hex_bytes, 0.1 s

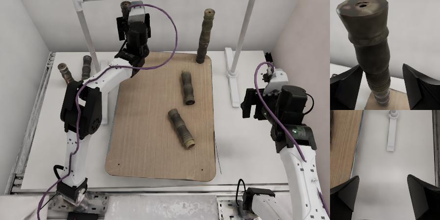R 313 705 432, -8 51 86, 100 1 9, 80. L -122 674 772, -25 2 97, 97 2 25, 65. Camera 961, 1 87 50, 100 -1 0

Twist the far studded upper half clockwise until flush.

8008008008008008001A280080080080080080049B
